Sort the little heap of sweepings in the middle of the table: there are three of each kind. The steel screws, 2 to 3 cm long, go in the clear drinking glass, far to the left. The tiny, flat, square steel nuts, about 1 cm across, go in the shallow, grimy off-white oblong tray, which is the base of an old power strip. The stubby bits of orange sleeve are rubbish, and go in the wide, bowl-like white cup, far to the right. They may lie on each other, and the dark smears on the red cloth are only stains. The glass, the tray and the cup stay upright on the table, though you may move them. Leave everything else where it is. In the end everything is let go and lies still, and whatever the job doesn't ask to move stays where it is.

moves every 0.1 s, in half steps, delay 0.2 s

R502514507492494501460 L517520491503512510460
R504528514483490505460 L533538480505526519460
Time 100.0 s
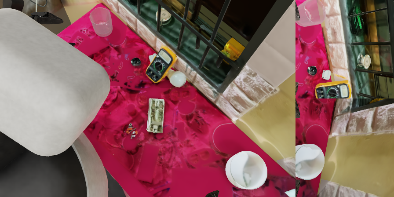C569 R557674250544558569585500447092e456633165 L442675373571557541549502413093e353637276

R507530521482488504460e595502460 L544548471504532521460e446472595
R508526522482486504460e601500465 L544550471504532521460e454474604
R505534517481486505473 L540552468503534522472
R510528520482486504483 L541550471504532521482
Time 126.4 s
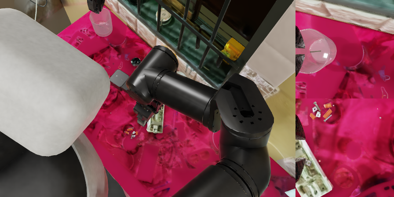C569 R500725316499600500558500581027e542611273 L453705418500600500447500415008e391599378

R486502476498464499500
R483502476500464500500
R492502478500464500500
R493502477498464499500e505492497
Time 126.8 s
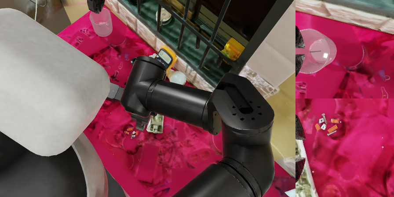C569 R497725312499600500532500595028e542608273 L453705418500600500447500415008e391599378

R495502478500464497500e505500494
R486506476500464500500
R489506476498468499500
R500502487498480499500
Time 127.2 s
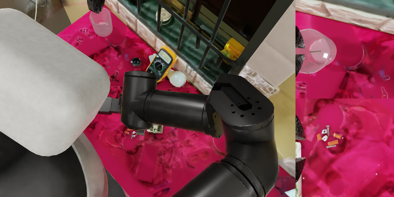C569 R494726308499600501506499600028e543605273 L453705418500600500447500415008e391599378

R499504492498488499500e510518487
R499504492500490497500e512528481
R487506484499492502500
R489504489500492503500
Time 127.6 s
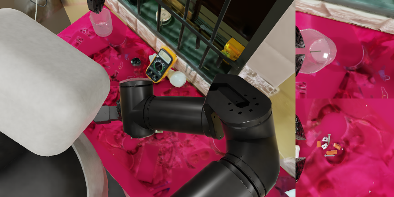C569 R494726306501600500491500600028e543604273 L453705418500600500447500415008e391599378

R495506491500492500500
R497504490500492500500e507518488
R497502495e510522485
R496504492
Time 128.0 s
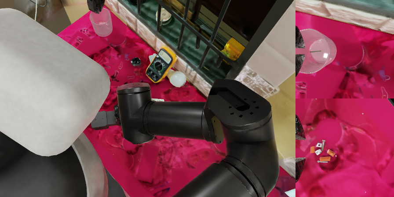C569 R492727304500600500486500599028e543606272 L453705418500600500447500415008e391599378

R496500499
hold
hold
hold
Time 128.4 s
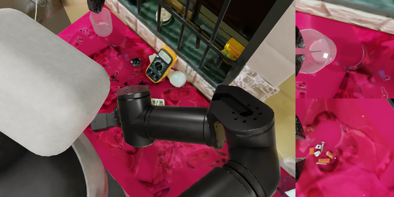C569 R492728303500600500484500599028e545609270 L453705418500600500447500415008e391599378

hold
R495512503500508500489
R489524507500516500489
R491524505500510500491
R493516502e499534489
R499512502e502530484
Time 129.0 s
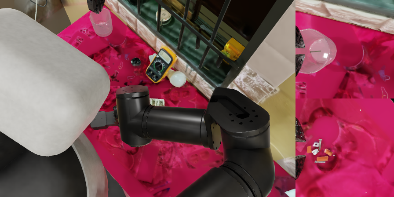C569 R491730303500600500490500600019e544613270 L453705418500600500447500415008e391599378

R497514498
R500510500
R500508500
R500506500500500500483e501514493
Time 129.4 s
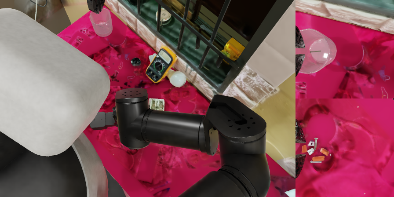C569 R491733304500600500491500600017e543617268 L453705418500600500447500415008e391599378

R500504500500500500483e501512493
R500502500500502500490
R500502500500500500490
R500502500500500500490
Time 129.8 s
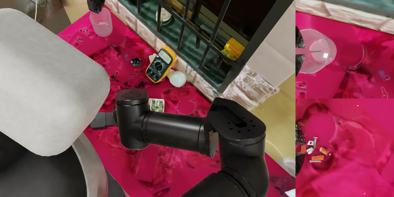C569 R490733304500600500491500600011e544619268 L453705418500600500447500415008e391599378

R500490500
R500478500
R515450497
R528430494e535462472
